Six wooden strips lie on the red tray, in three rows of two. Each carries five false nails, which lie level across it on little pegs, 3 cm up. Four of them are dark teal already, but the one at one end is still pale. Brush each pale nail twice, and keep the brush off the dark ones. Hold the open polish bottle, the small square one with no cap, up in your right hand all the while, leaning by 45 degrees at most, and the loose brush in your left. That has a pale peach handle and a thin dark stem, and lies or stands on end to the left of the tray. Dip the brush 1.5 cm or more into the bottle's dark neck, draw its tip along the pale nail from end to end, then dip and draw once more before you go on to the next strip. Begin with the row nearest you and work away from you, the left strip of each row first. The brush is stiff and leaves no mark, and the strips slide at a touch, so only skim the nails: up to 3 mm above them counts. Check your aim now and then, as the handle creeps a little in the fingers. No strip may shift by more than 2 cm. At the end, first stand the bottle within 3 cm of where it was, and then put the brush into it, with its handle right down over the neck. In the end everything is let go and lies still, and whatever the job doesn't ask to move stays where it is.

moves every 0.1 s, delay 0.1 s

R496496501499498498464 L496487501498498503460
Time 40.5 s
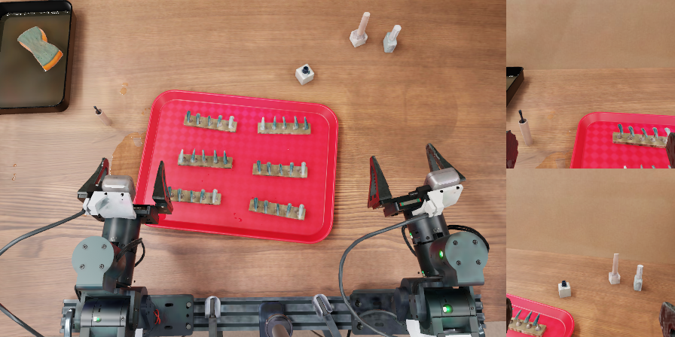C574 R562673306479498598598501521095 L451679305506509599600498494095

R492493503497495496464 L492473501495495505460
R489488507495493495483 L489464504491494509464
R486478509497492494500 L486459507489494512482
R485475512498491495500 L486467512486495514491
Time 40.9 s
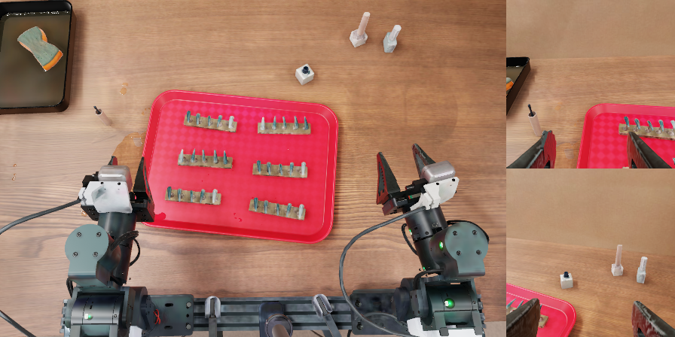C574 R561674308476505597597500524059 L449676306502521598600502497043

R485477514498491495500 L486471514485496515500
R484480517497491495500 L485472517485496516500
R483480519498490495500 L484473519485497516500
R483482522498490496500 L484475522484498516500
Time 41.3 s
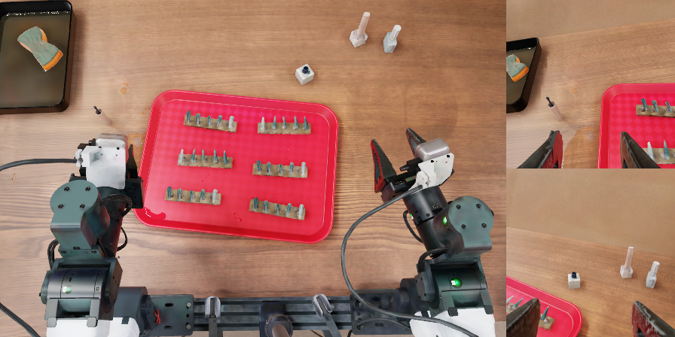C574 R558670313470512595595498531059 L446672310496544590599514498038

R484484523498491496500 L484478524484499516500
R483487525498490496500 L483480526484500516500
R483488526499490496500 L483482527485500516500
R482491528499490497500 L482485529485501515500
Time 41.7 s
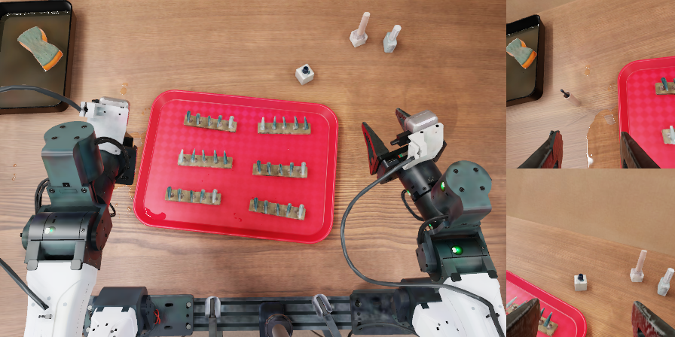C574 R554669319464519592593496537059 L443670316490563577596525492038

R482493528499490497500 L482488529484502515500
R482496529499490497500 L482491530484503514500
R482497530499490497500 L482494531484503514500
R482501531499490498500 L482499531483504514500
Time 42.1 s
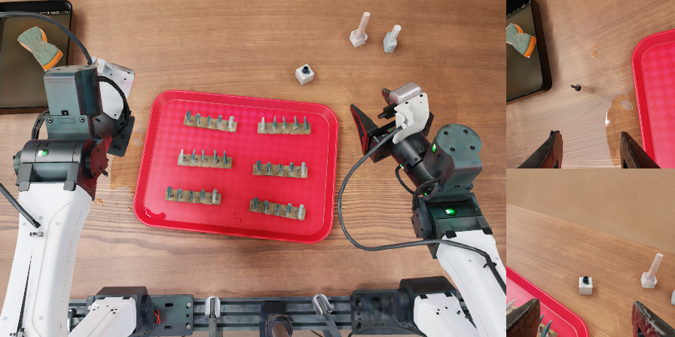C574 R550672330457527587589496545059 L439672325482580557591535480038

R481502531500490498500 L481501531483505514500
R481506531500490498500 L481505530483506513500
R481510530499490498500 L481507530483506512500
R482513530499490498500 L481512529483507512500
